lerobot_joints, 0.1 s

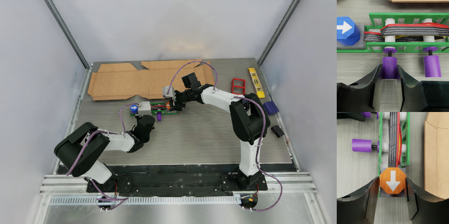R joints 30 116 81 -17 -40 -54, 383 20 67, 8 79 -60, 98 5 19, 38. L joints -42 91 25 34 -38 -20, 323 148 37, 91 2 -42, 2 -100 0, 22. Camera -112 24 853, 50 1 -87, -1 -100 -2
{"right_j1.pos": 29.8, "right_j2.pos": 116.5, "right_j3.pos": 81.1, "right_j4.pos": -16.6, "right_j5.pos": -40.0, "right_j6.pos": -53.8, "right_grip.pos": 41, "left_j1.pos": -42.1, "left_j2.pos": 90.8, "left_j3.pos": 25.2, "left_j4.pos": 34.2, "left_j5.pos": -38.3, "left_j6.pos": -20.0, "left_grip.pos": 23}

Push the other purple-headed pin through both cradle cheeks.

{"right_j1.pos": 28.9, "right_j2.pos": 116.2, "right_j3.pos": 81.1, "right_j4.pos": -17.7, "right_j5.pos": -40.2, "right_j6.pos": -53.3, "right_grip.pos": 0, "left_j1.pos": -42.1, "left_j2.pos": 90.8, "left_j3.pos": 25.1, "left_j4.pos": 34.3, "left_j5.pos": -39.3, "left_j6.pos": -20.0, "left_grip.pos": 0}
